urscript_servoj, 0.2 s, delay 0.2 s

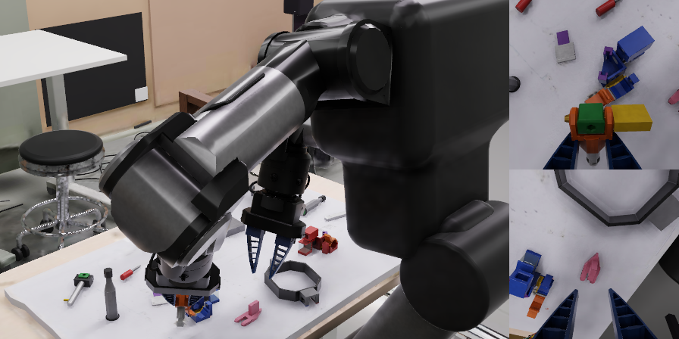R joints -75 -27 92 -107 -58 57 85, 215 85 88, -2 30 -95, -94 -32 -9, 30. L joints 7 73 -38 -128 -158 -34 -110, 261 244 72, 47 -29 -84, -65 -75 -11, 22. Camera -554 884 768, 65 -65 -40, -71 -70 0
servoj([-1.3134, -0.4799, 1.6128, -1.8695, -1.0198, 0.9994, 1.4878]) # right
rq_move(178) # right
servoj([0.1151, 1.2711, -0.6663, -2.2318, -2.7589, -0.5904, -1.9163]) # left
rq_move(200) # left

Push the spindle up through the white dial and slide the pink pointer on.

servoj([-1.2614, -0.4875, 1.6070, -1.8563, -0.9796, 0.9701, 1.5854]) # right
servoj([0.2593, 1.2161, -0.5694, -2.2532, -2.9823, -0.5880, -1.9878]) # left
rq_move(255) # left
